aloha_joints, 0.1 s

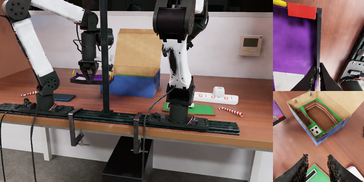R joints -13 57 53 -60 -41 -53, 231 -188 215, 47 57 -67, 77 -63 0, 29. L joints -44 72 51 -70 0 38, 136 123 104, -1 2 -100, -99 -16 1, 4. Camera -749 -257 367, 93 19 -31, 20 -98 1
[-0.767, 1.262, 0.886, -1.217, -0.004, 0.657, 0.04, -0.218, 0.994, 0.927, -1.050, -0.720, -0.933, 0.33]

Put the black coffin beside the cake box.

[-0.886, 1.346, 0.902, -1.129, -0.001, 0.552, 0.00, -0.218, 0.994, 0.927, -1.050, -0.720, -0.933, 0.32]
